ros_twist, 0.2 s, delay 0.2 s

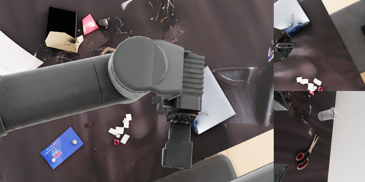R 369 -318 216, 76 25 -59, 30 -95 -2, 108. L 262 -59 55, 0 0 -100, 37 93 0, 7. Camera 162 52 850, 20 -6 -98, -30 -95 0

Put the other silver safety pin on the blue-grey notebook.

right_twist: {linear: {x: 0.000, y: 0.000, z: 0.000}, angular: {x: 0.00, y: 0.00, z: 0.00}}
right_gripper: {position: 0.108}
left_twist: {linear: {x: 0.030, y: -0.054, z: -0.010}, angular: {x: 0.02, y: 0.01, z: -0.23}}
left_gripper: {position: 0.003}
